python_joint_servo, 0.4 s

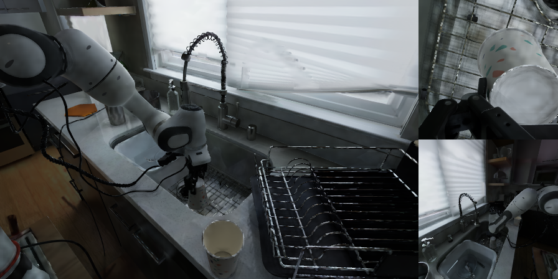R joints 9 29 -20 -118 14 145 56, 574 -114 -90, -2 -3 -100, 97 24 -3, 67. Camera 126 -572 537, 64 55 -53, 64 -77 -3
arm.servo_j([0.158, 0.503, -0.343, -2.065, 0.239, 2.536, 0.974])
arm.gripper.move(0.067)

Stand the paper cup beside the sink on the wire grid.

arm.servo_j([0.114, 0.540, -0.301, -2.061, 0.283, 2.587, 0.904])
